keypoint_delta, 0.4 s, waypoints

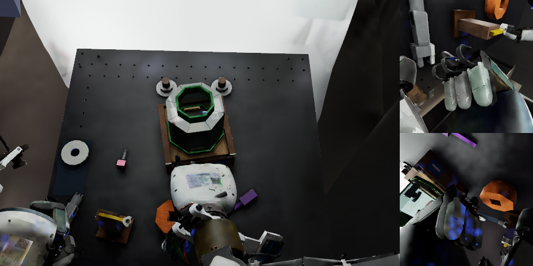R -38 660 189, -73 69 5, -8 -2 -100, 69, tips 37 119 69, 41 24 77, 23 74 2, 36 73 -13, 47 71 -29. L -241 668 161, 2 100 4, 94 0 -34, 37, tips 34 -103 78, 32 -39 80, 25 -73 17, 41 -70 5, 56 -67 -8. Camera 701, 0 89 46, 100 0 0

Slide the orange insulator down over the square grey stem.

R496496503496497505499499494t500499500i500501500 L500500500506500498494500502t500500500i500499500
